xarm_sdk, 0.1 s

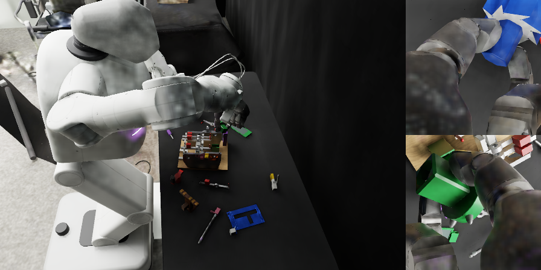R 426 -48 248, -32 -17 -93, -88 -30 36, 19, tips -43 -81 195, -42 -108 196, -24 -78 97, -5 -82 91, 16 -87 80. L 335 305 49, 82 -1 -57, -6 -100 -7, 14, tips -41 83 193, -43 107 194, -25 77 99, -5 79 94, 14 83 85. Camera 259 -829 1058, 8 68 -73, 99 -12 0
right.set_servo_cartesian([425.6, -48.2, 247.9, 158.9, -3.3, -70.1])
right.set_gripper_position(169)
right.move_thumb(-43.1, -81.4, 195.2)
right.move_index(-42.0, -107.7, 196.1)
right.move_middle(-24.3, -77.8, 96.6)
right.move_ring(-4.5, -81.7, 91.4)
right.move_little(16.2, -87.4, 80.4)
left.set_servo_cartesian([335.4, 305.5, 49.3, -173.0, -55.0, -9.1])
left.set_gripper_position(129)
left.move_thumb(-41.4, 83.5, 193.0)
left.move_index(-42.6, 107.3, 194.4)
left.move_middle(-25.3, 76.8, 99.3)
left.move_ring(-5.3, 79.2, 94.0)
left.move_little(13.7, 82.8, 84.6)

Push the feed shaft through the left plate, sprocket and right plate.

right.set_servo_cartesian([424.2, -42.9, 245.1, 158.8, 1.0, -72.5])
right.set_gripper_position(0)
right.move_thumb(-43.1, -81.3, 195.3)
right.move_index(-42.0, -107.5, 196.0)
left.set_servo_cartesian([339.6, 306.2, 54.3, -165.1, -56.0, -16.6])
left.set_gripper_position(0)
left.move_thumb(-41.5, 83.1, 193.2)
left.move_index(-42.5, 107.1, 194.3)
